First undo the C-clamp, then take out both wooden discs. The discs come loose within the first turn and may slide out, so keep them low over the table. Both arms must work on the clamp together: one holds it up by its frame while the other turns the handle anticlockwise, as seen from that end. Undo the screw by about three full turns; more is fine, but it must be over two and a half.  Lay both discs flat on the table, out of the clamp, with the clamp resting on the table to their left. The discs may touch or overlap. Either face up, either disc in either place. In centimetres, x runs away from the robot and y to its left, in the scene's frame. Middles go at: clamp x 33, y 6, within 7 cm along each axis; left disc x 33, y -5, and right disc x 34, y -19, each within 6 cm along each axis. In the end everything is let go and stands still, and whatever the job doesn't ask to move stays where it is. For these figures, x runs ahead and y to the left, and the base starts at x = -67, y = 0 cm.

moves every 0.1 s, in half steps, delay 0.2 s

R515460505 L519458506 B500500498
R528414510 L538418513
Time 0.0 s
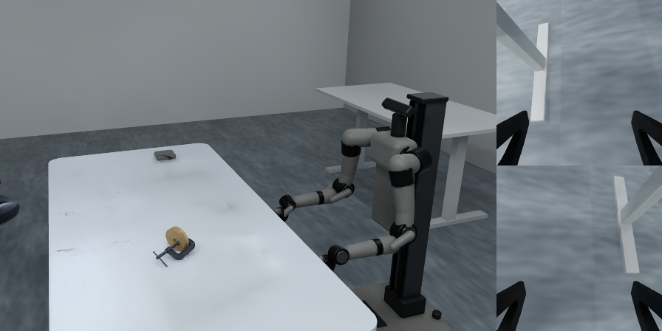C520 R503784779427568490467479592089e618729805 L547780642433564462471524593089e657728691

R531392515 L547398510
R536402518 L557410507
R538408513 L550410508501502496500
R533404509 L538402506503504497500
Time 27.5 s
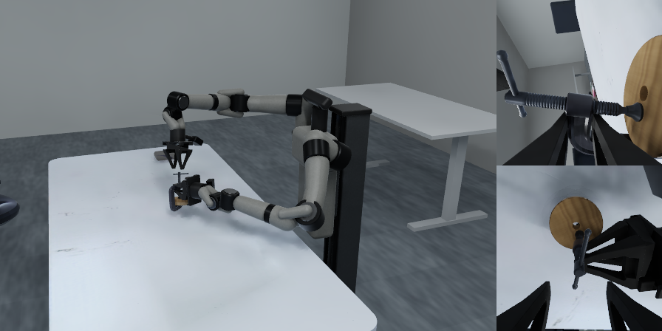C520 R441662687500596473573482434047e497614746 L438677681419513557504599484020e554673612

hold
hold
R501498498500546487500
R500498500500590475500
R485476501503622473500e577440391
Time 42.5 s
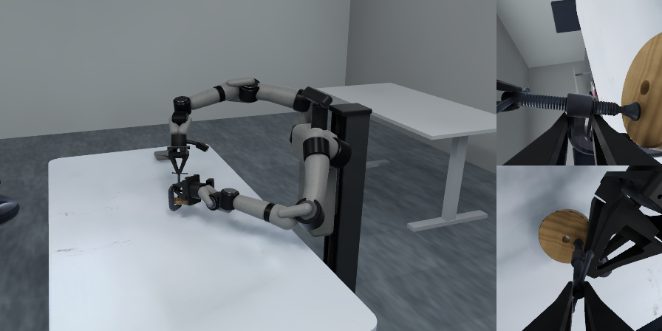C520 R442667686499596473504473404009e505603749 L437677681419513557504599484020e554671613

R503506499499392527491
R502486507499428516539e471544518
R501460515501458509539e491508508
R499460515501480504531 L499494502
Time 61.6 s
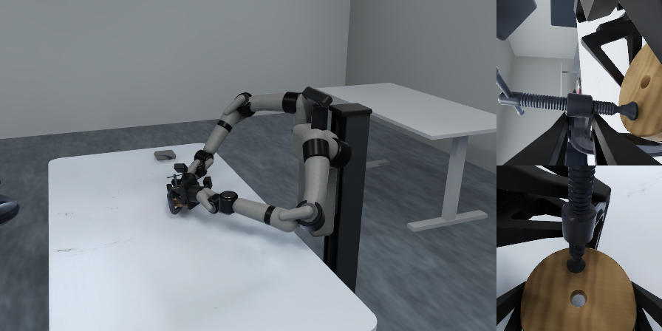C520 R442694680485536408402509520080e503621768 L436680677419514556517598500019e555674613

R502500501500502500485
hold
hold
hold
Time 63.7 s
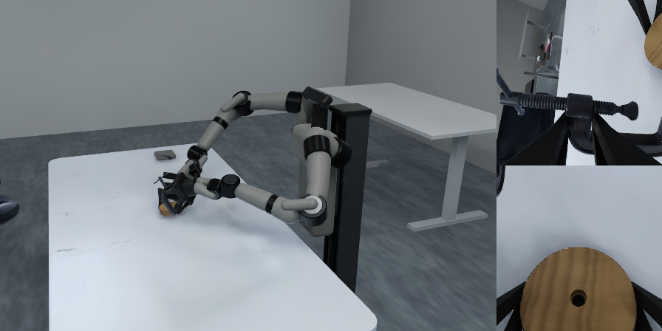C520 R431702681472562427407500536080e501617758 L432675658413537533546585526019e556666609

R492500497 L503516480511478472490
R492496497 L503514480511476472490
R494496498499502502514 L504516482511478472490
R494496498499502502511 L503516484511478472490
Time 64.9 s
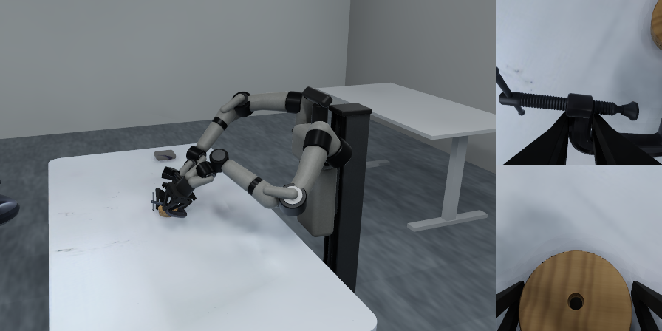C520 R430702681471562427407499536089e500618758 L434686648438578508558539572019e540661617

R499496504 L509528497514476471490
R504508506 L511530499514476471490
R503506505 L506518500510486484490
R503504505 L506514502509488486490
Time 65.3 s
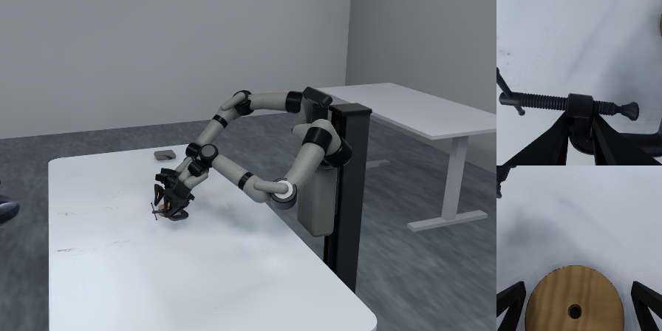C520 R429698679470560426407499536089e501617759 L436691647453588505550522584019e533658623

R503502505 L511522499508486482490
R501500504 L509522497508486482490
L505510491504490489490
L503508492504488489490
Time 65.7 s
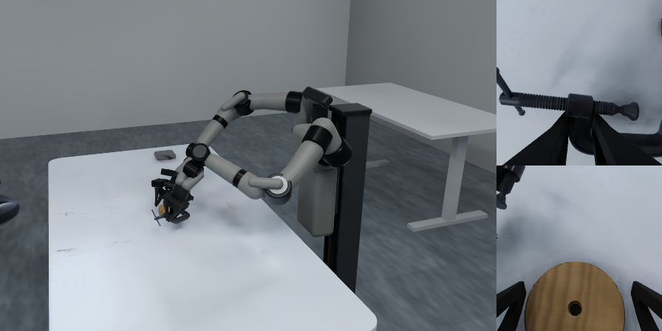C520 R429698680470561426407499537089e501617759 L438695648463593508544510589020e529656627

L508512496505486485490
L508514496506484483490
L506510496504486487490
L505506497503494492490
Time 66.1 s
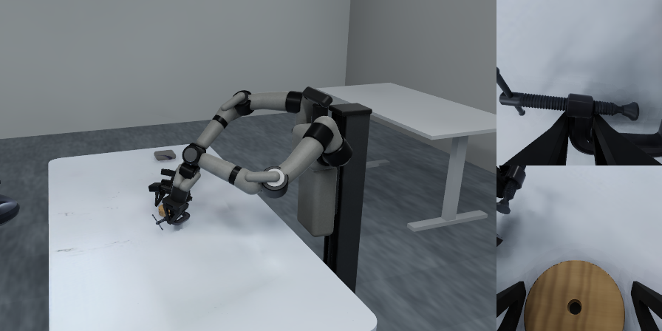C520 R429698680470561427407499537089e501617759 L438697648471595508537504593019e527651629

L504504495
L503502492
L504504493
L506506494
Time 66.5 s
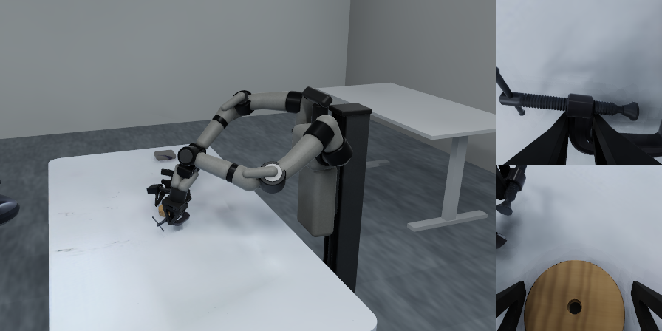C520 R429698680470561427407499537089e501617759 L439698648474596507534502594019e525648631

L506506494
L504504495
L504504495
hold
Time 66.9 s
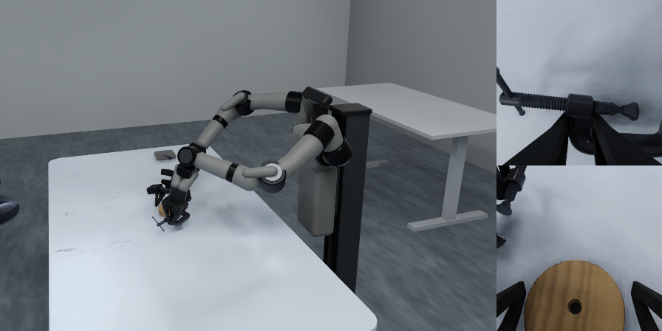C520 R429698680471561427407499537089e501617759 L439698648475596508534501594019e525648631

hold
hold
R505502504 L502512501496498492490
R508508507 L502522501494498485490
R507506504 L498512506495502490490
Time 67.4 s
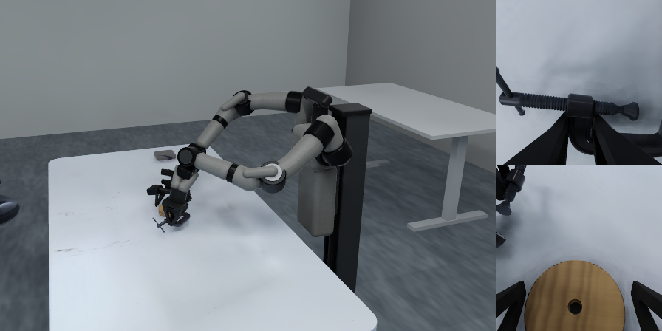C520 R430699680471561427407499537089e501617759 L440699647476597508533501594019e525647631

L488492511e494466513
R501496498497502501475 L490490505e499472504
R501496498497502501475 L494496498
R499496497497502501485 L495496496
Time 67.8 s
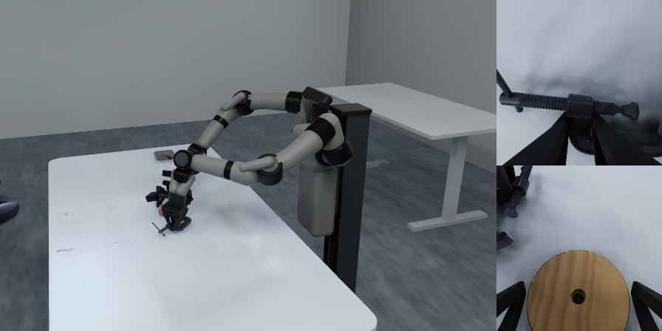C520 R431700682471562427407500536084e501617759 L440703647483598506533500594019e523642635

R499498497498500499485 L495494496
R496486507500500500485 L495494496499500504518
R490472516 L495494496499500504518
R478474541 L499496497499500502516e501474504
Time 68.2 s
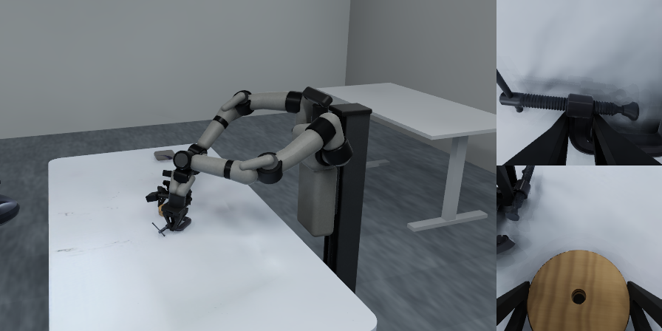C520 R431700682471562427407500537080e501617760 L440703648483598506533500594020e523641635

R468480559 L499500502e499468508
R467490561 L497494495
R466494562 L499486496
R468494559 L506484500
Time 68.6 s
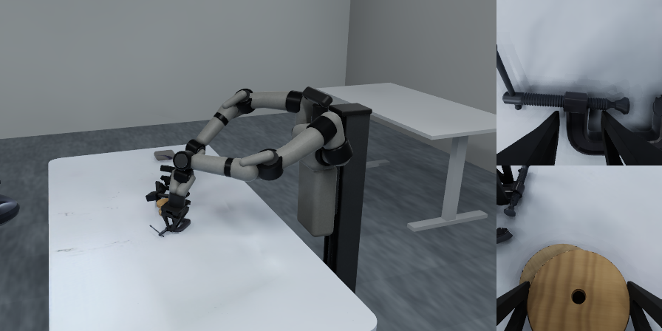C520 R427697690471562427407500537080e502616763 L439703648481598506533501594036e523638635

R467498561 L506480500
R466504564e500518525 L509470497e510456495
R467506561e497524522 L512464496501500503500e516450489
R481520544 L521448482505498516513
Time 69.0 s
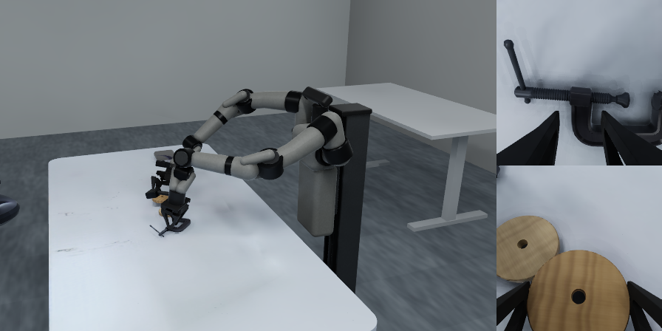C520 R421697702471562427407499537080e503617766 L440700647482598506534501594036e524637633

R492526525 L533446471508496522513
R497518508 L538462468511496518508e568470430
R498506499 L526490473506494508500e543462466
R497500497 L522486478504494506513
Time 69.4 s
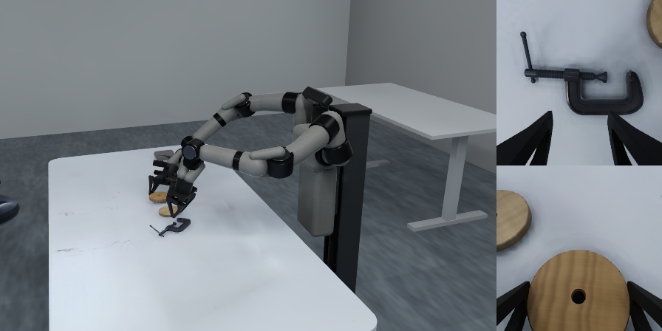C520 R417701711470562428408500538080e502621769 L445689647471595511536500593048e531633624

R497496495 L513468494507498511512
R497496495 L518476491505498510507
R497496497 L518484485504494508500
R497496497 L516490491505494504500e528466491
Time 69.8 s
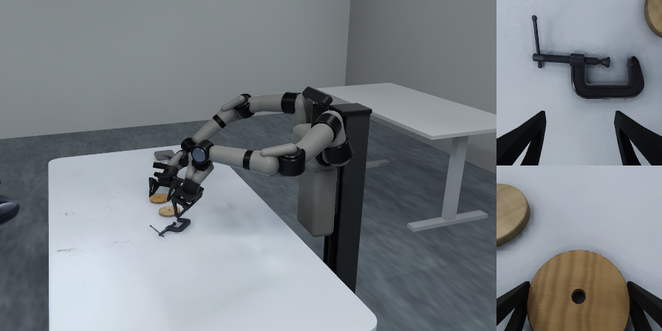C520 R417703711470562428407500538080e502622768 L449686644465593514535499594059e539629618

R497496497 L515494492506496502500e525466496
R497498495 L511486493507496504500
R499498496 L510484495507496504500
R499498496 L513490498508496503500
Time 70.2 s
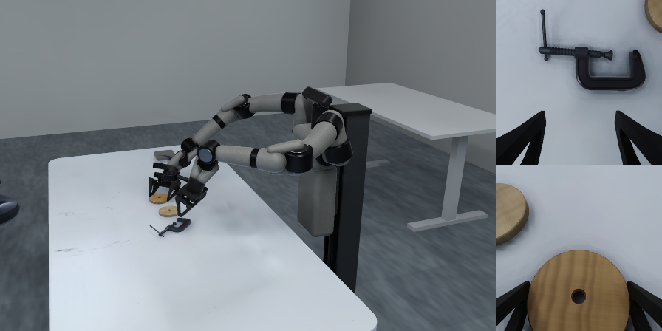C520 R417703711470562427407500538079e502623768 L451684642461591514535500594060e544625615

L509492499506496502500
L505496497504496499500e509478503
R499498496 L504500501504496499500e504478506
L502498501506496500500
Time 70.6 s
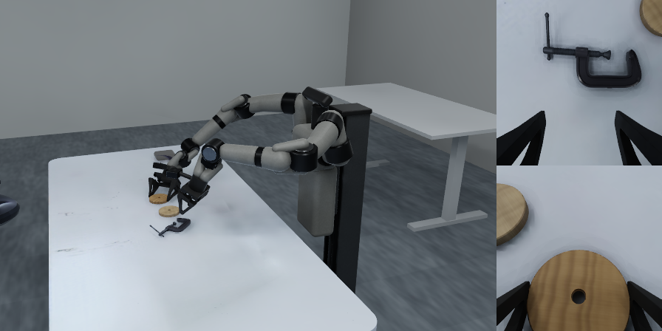C520 R416703711470562427407500538079e502623768 L453682641458589516535500594060e547624613

L501500496504496499500
L503502497505496497500
hold
hold
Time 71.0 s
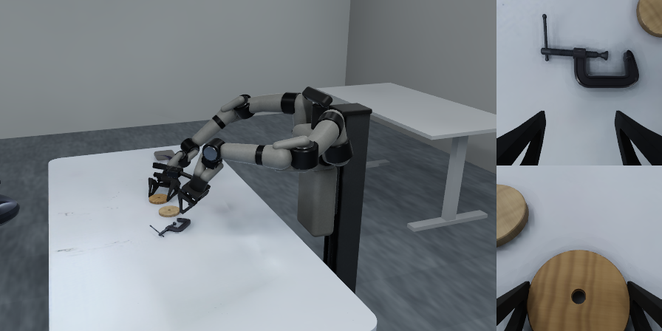C520 R416703710470562427407500537079e502623768 L453682642458589517535499594060e548622614

hold
R500498500500500500514
R500500500500500500511
R500498500500500500509
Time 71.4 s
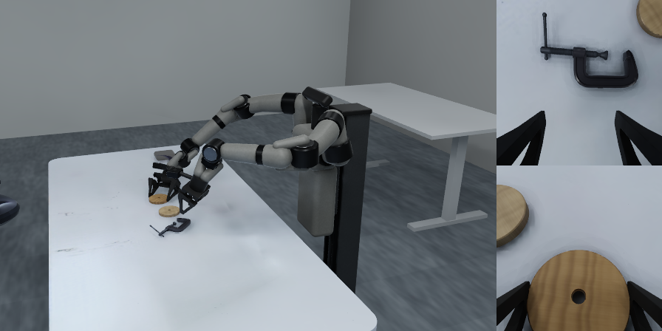C520 R416703710470562427407500537080e501623768 L453682642458589517534498594060e548622614

R499496502
R497494503
R497494501
R497496501
R499496502
R501482509
R504468512
R508444526
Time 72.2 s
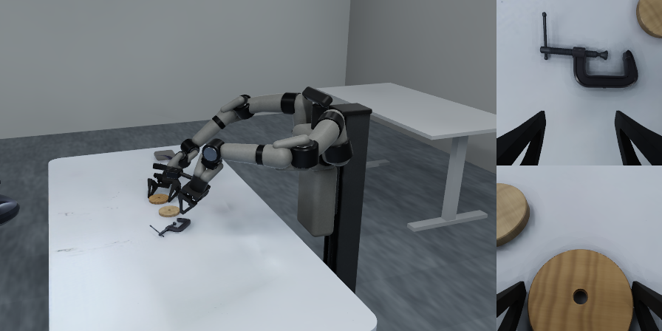C520 R417704710471562427407500537088e502622768 L453682642458589517534497594060e548622614

R512428534
R515418543
R514410545
R509444528
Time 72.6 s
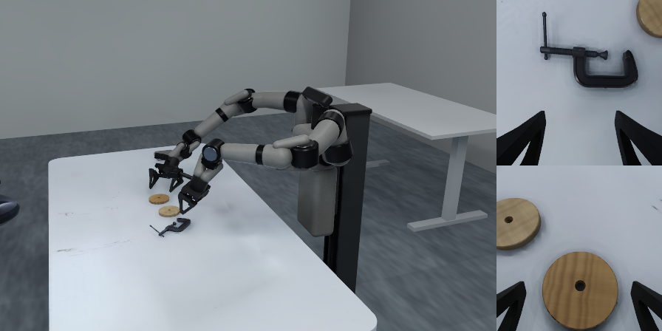C520 R418692714471561426407499536088e506617772 L453682642458589517534497594060e548622614

R502480513
R506506500
R507510498
R507510498
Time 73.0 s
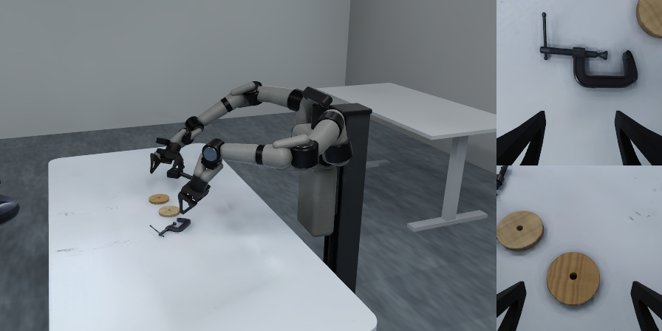C520 R419681720469561427407497537088e512610775 L453682642458589518534497594060e548622614

R507510498
R504506499
hold
hold
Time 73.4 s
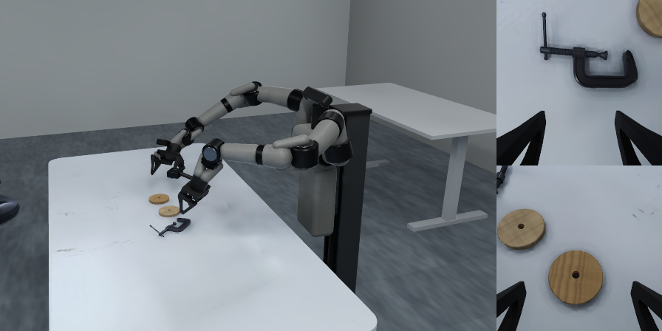C520 R419682720470561427407498537088e511611775 L453682642458589518534497594060e548622614

hold
hold
hold
hold
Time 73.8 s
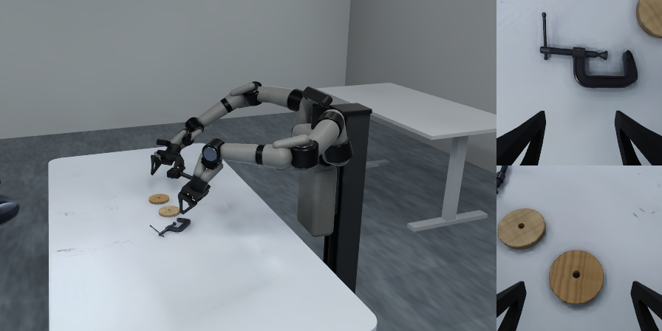C520 R419682720470561427407498537088e511611775 L453682642458589518534497594060e548622614

hold
hold
hold
hold
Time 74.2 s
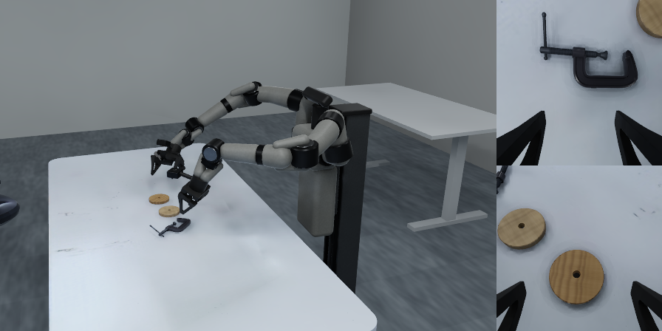C520 R419682720470561427407498537088e511611775 L453682642458589518534497594060e548622614

hold
hold
hold
hold
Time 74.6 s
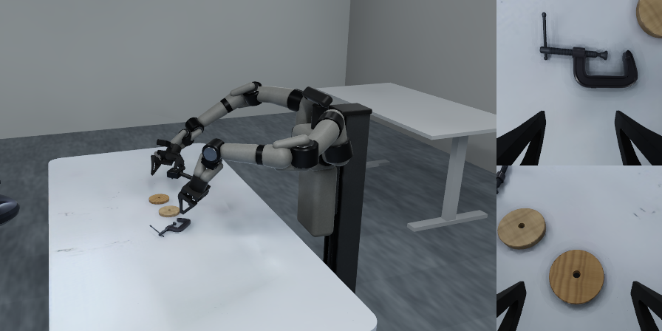C520 R419682720470561427407499537088e511611775 L453682642458589518534497594060e548622614

done
